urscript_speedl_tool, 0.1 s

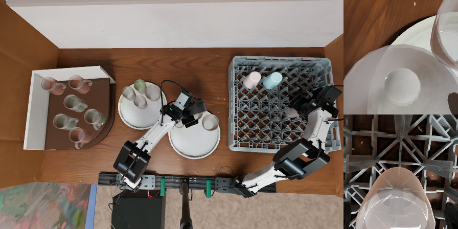R 570 947 216, 24 95 23, 70 0 -72, 79. L 51 948 203, 48 86 16, 30 1 -95, 85. Camera 1042, -6 98 20, 100 6 0

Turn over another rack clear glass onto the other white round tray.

speedl(in_tool([0.000, 0.000, 0.000, 0.00, 0.00, 0.00]), a=5) # right
rq_move(44) # right
speedl(in_tool([0.003, 0.002, -0.004, -0.02, -0.01, -0.01]), a=5) # left
rq_move(60) # left
